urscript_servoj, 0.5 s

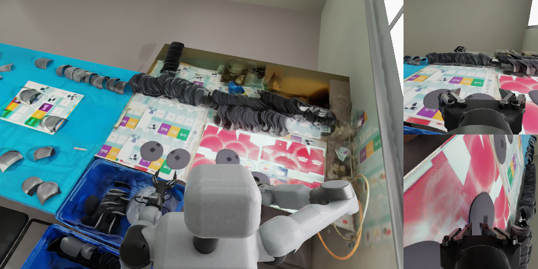R joints 8 27 -98 105 -6 -22 18, 490 -176 25, 72 40 -57, 50 27 82, 20. L joints 98 -75 -33 -130 -11 18 0, 413 207 176, 95 -14 -27, -14 -99 1, 89. Camera -125 -8 1347, 55 2 -84, 1 -100 -2
servoj([0.1476, 0.4791, -1.7061, 1.8295, -0.1122, -0.3840, 0.3109]) # right
rq_move(198) # right
servoj([1.7122, -1.3087, -0.5761, -2.2609, -0.1902, 0.3099, 0.0080]) # left
rq_move(0) # left

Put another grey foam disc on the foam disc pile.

servoj([0.1482, 0.4656, -1.7120, 1.8394, -0.1184, -0.3847, 0.3115]) # right
